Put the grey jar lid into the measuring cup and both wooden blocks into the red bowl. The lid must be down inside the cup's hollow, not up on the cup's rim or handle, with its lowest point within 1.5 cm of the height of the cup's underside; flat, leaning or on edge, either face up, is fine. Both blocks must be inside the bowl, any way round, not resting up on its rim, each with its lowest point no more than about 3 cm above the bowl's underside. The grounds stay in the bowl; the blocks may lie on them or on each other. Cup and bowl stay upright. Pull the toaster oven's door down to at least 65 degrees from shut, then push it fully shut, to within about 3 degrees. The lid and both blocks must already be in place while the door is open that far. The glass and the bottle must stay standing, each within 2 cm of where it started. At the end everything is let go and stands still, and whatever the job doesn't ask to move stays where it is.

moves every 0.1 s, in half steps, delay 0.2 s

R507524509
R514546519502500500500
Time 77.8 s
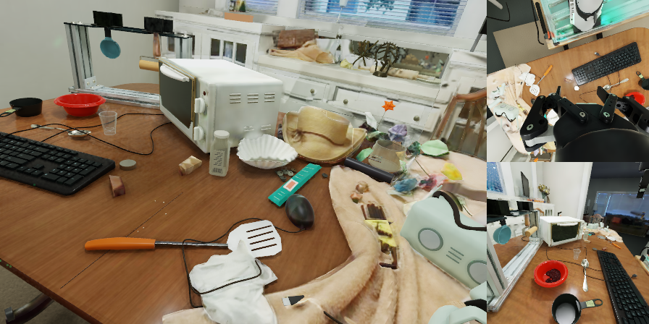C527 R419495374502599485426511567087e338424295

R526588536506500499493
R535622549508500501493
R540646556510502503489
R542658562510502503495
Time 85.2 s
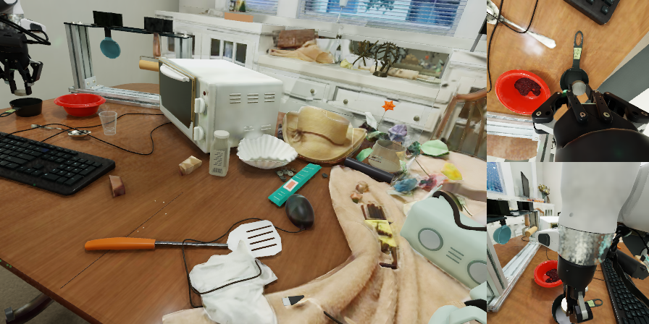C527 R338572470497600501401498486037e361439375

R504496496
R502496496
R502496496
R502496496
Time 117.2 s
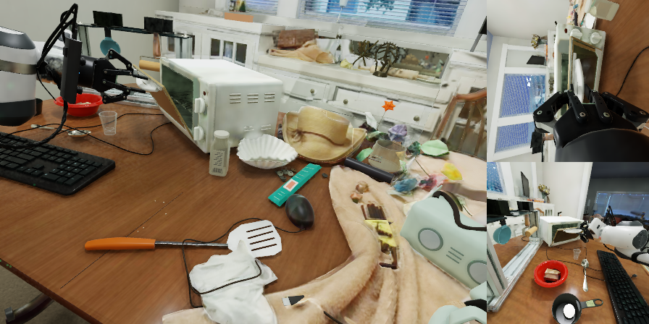C527 R440549445589522540482597487041e297508373

R499512494498502502538
R500508496496502502529
R500504498498502502520
R500502500498502502512
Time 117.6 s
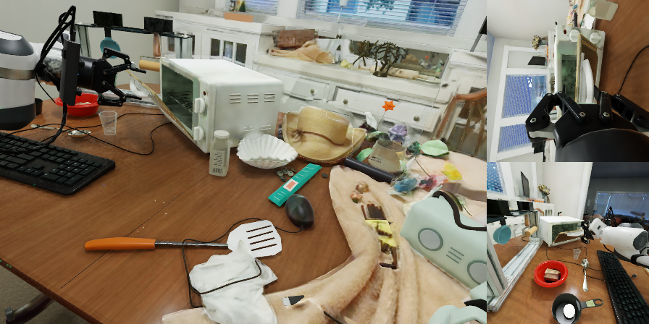C527 R441550445589521540482598488075e296508373

hold
hold
hold
hold
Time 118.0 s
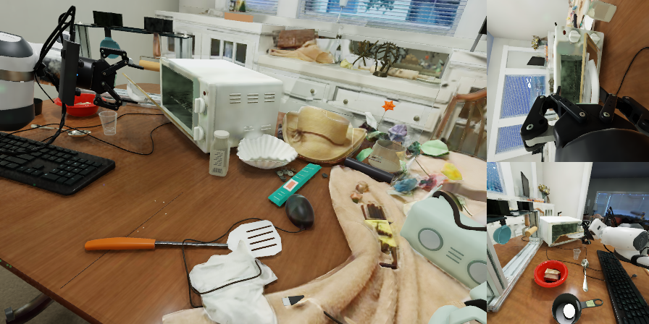C527 R440550444589522539481597487087e296507373

hold
R502498504
R502498504
R502498504
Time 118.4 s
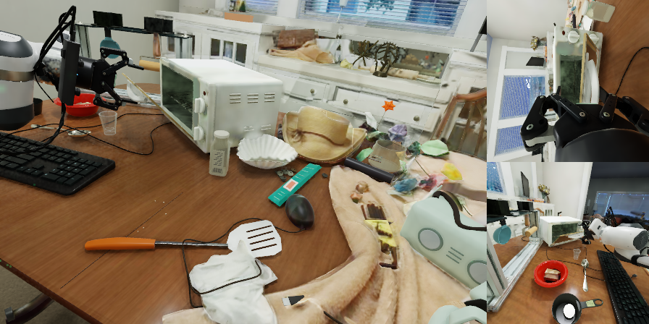C527 R440550444589523539481597487087e297505374

R502510500496500504500
R499520494495500509500
R497540492488500519500
R495556490483500528500
R491568491479500536500
R487572491478498540500
R483570496480498542500
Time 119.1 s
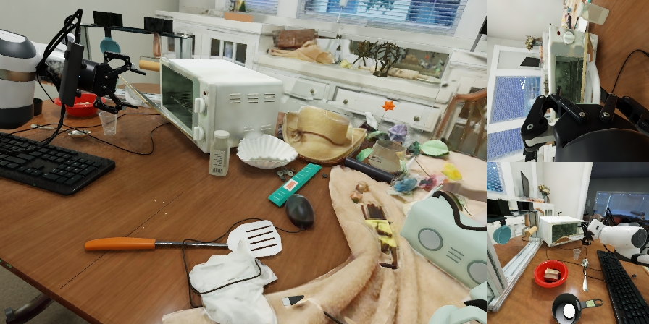C527 R441556443588532536473594481087e300498377

R481566496482496542500
R480556498484496538500
R480550498487496531500
R480538500490496523500
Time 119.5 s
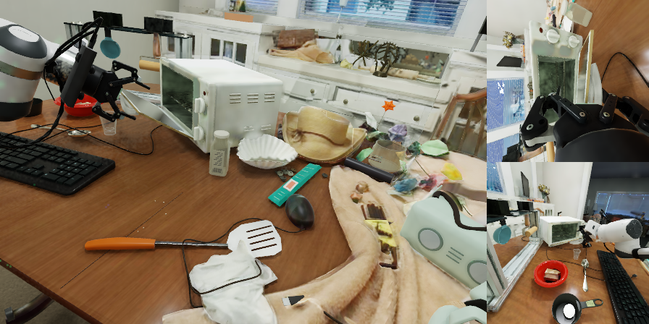C527 R441564442581549531458586472087e309482383

R478532500493498515500
R480526500497498510500
R480522500497498506500
R482520500496496504500
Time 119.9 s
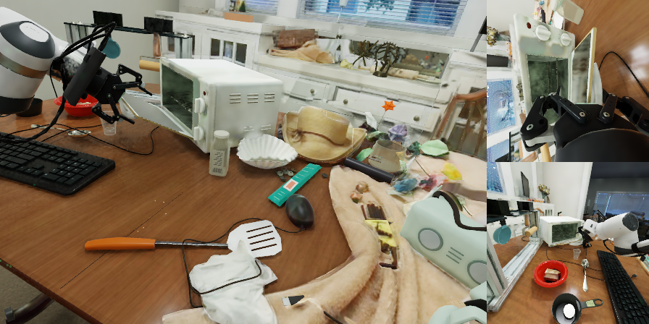C527 R441567442577556530451582470087e315474385

R484518498496498504500
R486516499
R488514499
R492508499
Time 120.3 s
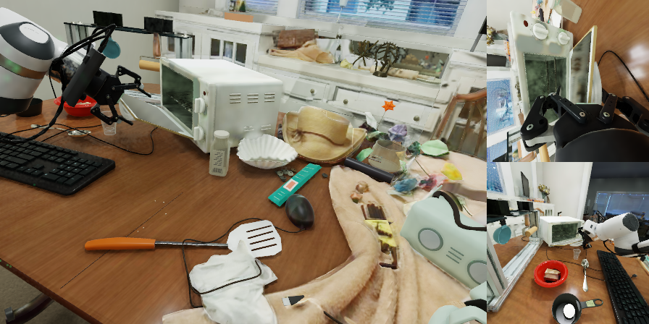C527 R440568442576557530451581469087e315473385

R496504498
hold
hold
hold
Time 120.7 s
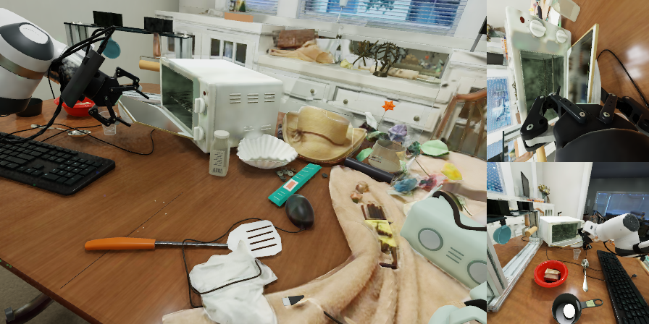C527 R438569443575558530450581468087e315473385

hold
hold
R504490500
R506480501
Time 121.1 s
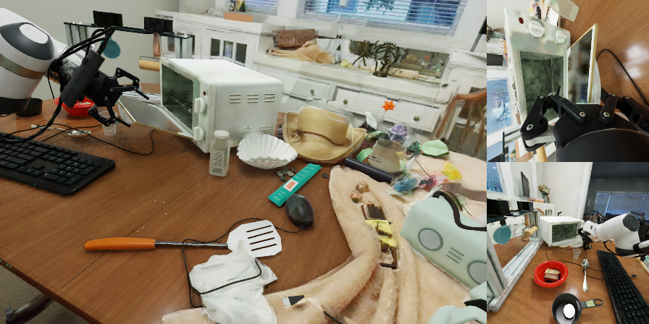C527 R438569442575559530450580468087e316472385

R510462503
R515444507
R521426512
R528414515
R534410521
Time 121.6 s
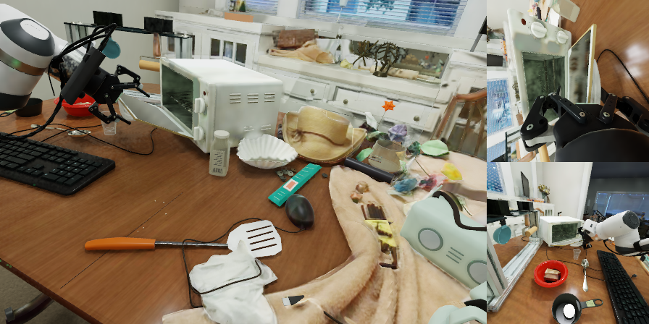C527 R440565443575559530449580469087e317468384

R541412524
R547418530
R553424533
R560430538
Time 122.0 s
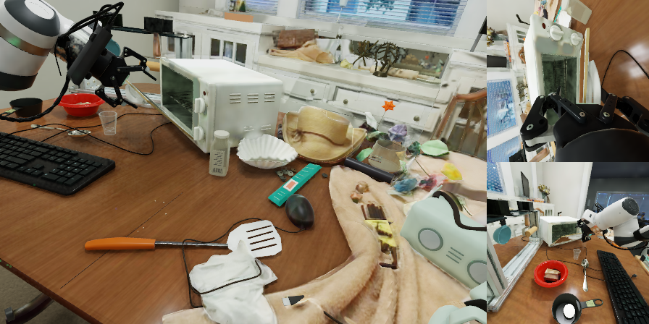C527 R445554446575559530449581470087e321460382

R564436542
R564444542
R560452542496496498500
R554462539496496498500
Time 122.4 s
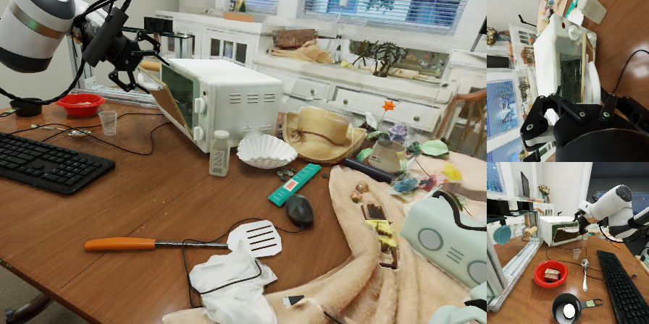C527 R453545451575559530449581471087e329454382

R546472538496496498500
R534484535496494498500
R527490531496494498500
R519496526496494498500
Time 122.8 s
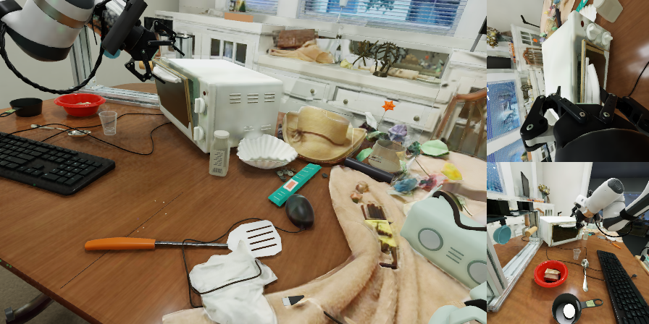C527 R461540455576558529449581471087e336451383

R512498523496496498500
R506500520494496499500
R502502518494496499500
R491500509496494498500
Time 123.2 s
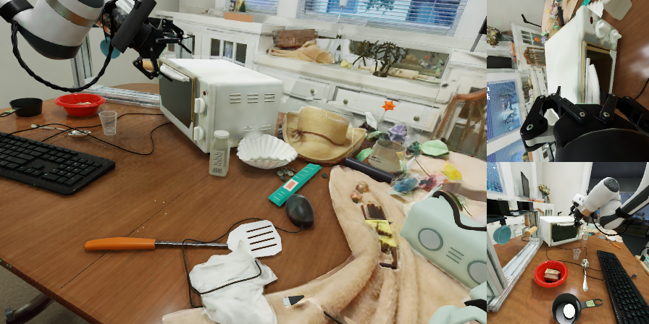C527 R464539457576558530449581471087e339451383

R480500502496494498500
R457494488496494498500
R433488472496494498500
R413484458496494498500
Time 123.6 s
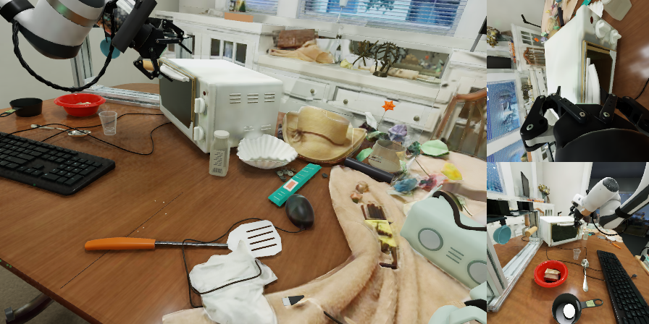C527 R464539457576558529449581471087e337451382

R402482447
R417486450
R433488454
R458492466
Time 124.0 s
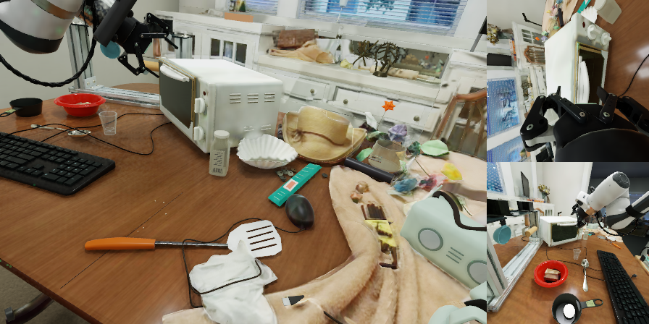C527 R452536452575558530450581468087e330448377

R478494478
R489496487
R493496491
R493496495
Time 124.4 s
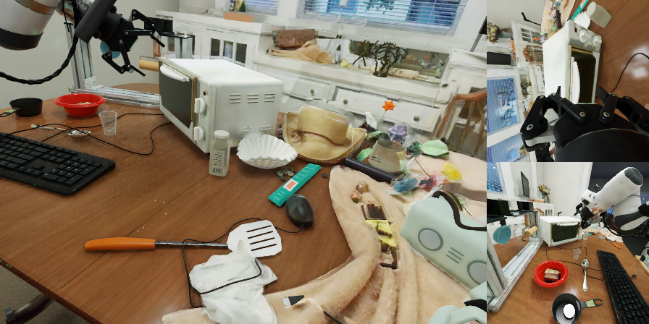C527 R448536449575559530450580468087e325446373

R493494495
R494496497
R496496496
hold
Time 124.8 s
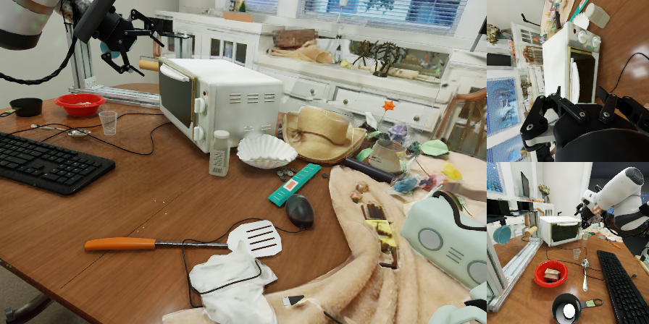C527 R448535448575559530449581469087e325446373

hold
hold
hold
hold
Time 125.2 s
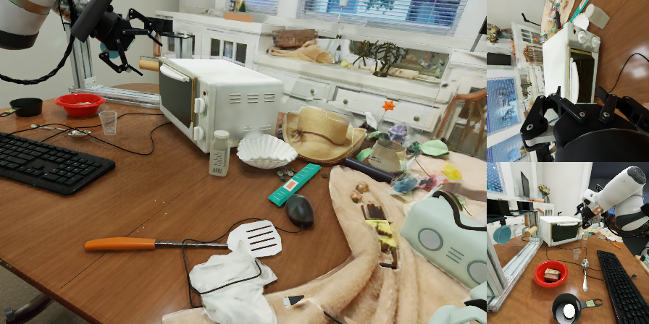C527 R447535448575559530450581468087e324446372

hold
hold
hold
hold
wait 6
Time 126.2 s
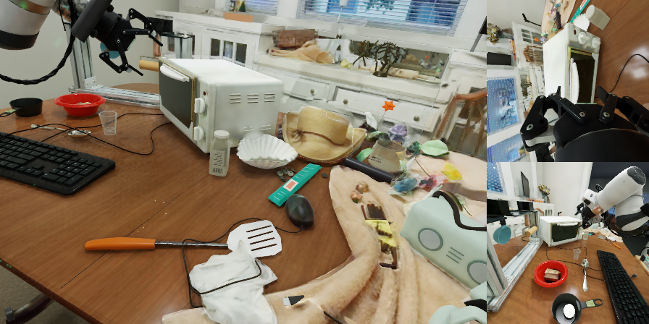C527 R447535448575558530450581468087e324446372

hold
hold
hold
hold
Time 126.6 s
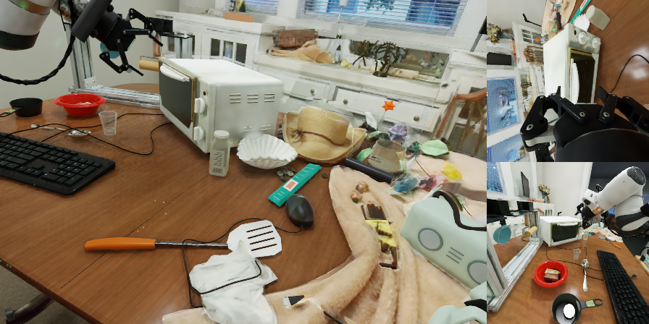C527 R447535448575558530451581468087e324447372

done
